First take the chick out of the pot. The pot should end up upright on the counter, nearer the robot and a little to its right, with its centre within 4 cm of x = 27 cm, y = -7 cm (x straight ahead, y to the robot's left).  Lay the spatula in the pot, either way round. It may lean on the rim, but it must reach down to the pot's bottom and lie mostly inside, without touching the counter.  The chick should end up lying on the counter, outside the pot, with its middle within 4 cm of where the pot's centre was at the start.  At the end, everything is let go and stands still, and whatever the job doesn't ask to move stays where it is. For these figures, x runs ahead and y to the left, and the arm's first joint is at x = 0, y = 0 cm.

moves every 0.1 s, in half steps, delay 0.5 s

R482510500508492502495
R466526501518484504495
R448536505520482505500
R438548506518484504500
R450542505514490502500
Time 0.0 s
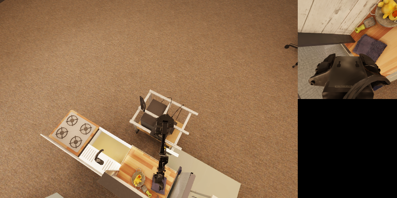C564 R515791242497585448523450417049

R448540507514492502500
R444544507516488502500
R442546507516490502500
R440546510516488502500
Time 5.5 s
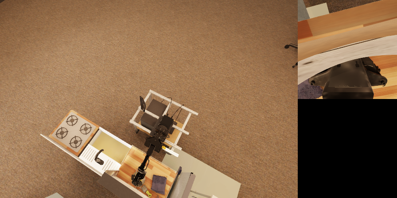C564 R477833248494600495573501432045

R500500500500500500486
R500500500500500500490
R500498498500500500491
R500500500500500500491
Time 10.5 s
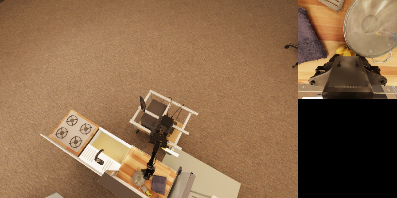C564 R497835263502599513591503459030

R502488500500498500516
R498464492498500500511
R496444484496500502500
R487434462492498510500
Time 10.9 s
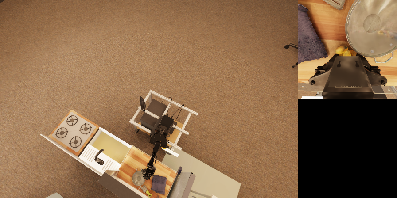C564 R497835263502599513591503459030

R481430446490496518500
R485462448490496518500
R491490456492496514500
R493502468494500512500
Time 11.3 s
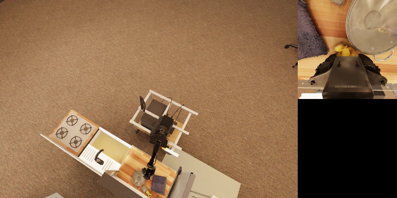C564 R498833264503599516592504461045

R493504472494502510500
R495502478496504508500
R495502480494504508500
R496502482492502510500
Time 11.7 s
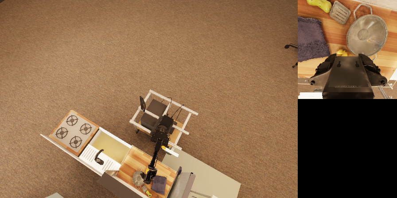C564 R494823256492599511594511469045

R496502482494502512500
R496504482494502512500
R496504482494502510500
R500500488496504504500
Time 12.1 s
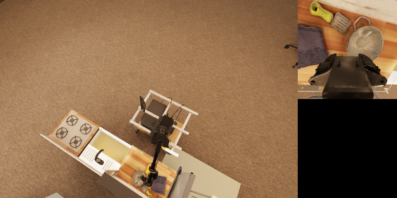C564 R493824251484598508595518473045

R500496490496506500500
R498496492496508500500
R498496494496508500500
R500496496496508500500
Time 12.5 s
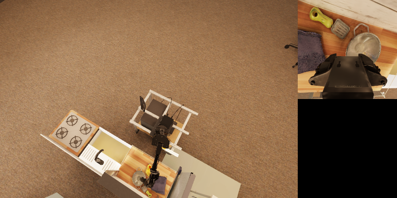C564 R492825249477597506594524476045

R500496496496508500500
R500496496496506500500
R500498498
hold
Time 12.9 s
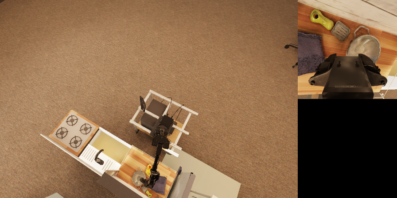C564 R492826249476597506594525477045

hold
R494510504502504500483
R490522512504506500483
R488524514502506500490
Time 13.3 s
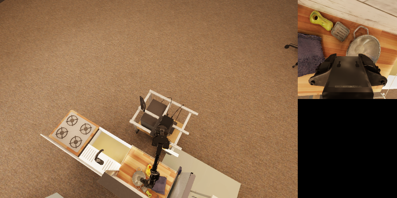C564 R492826248476597505593525475045

R490524514504506500500
R490520516506504500500
R490520514
R490520512
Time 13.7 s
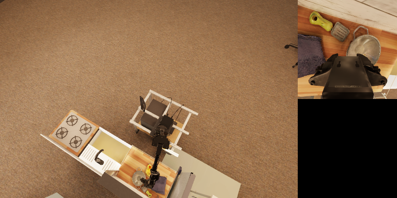C564 R492826248476597505593525473034

R490522512
R490520512
R490516512
R490510512
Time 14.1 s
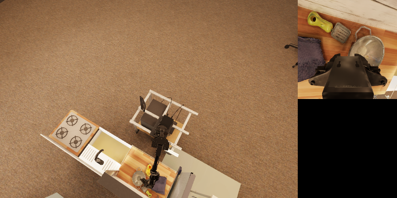C564 R492829248476597505593524472029

R492508512
R492506510
R492506510
R492506510
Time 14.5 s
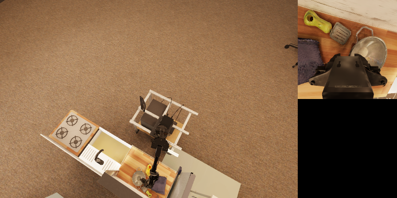C564 R491832248476597505593524472029

R492504510
R494504508
R498502504
hold
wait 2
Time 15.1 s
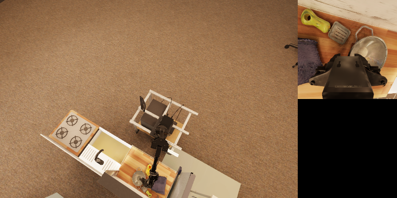C564 R491832249476597506593525471029

hold
R500500502500502498471
R500500502500502500472
R500500500500502500486
R500502500500500498495
R500500500500500500495
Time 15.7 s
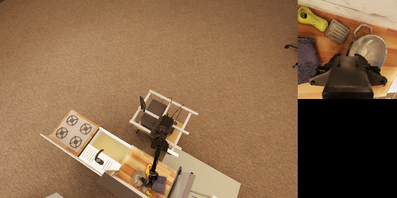C564 R490833250476597507592525471029

R500500500500500500495
R500478494498500498495
R500458486494500498495
R498456502498498498495
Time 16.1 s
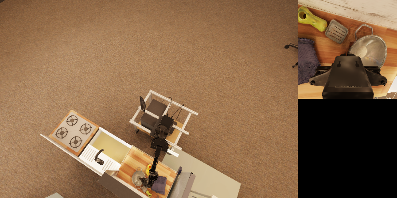C564 R490833250476597507592525471006

R498460518500498498495
R500474514
R500488506
R502494500502494500495
R502494498500494500495
R502494498500494498495
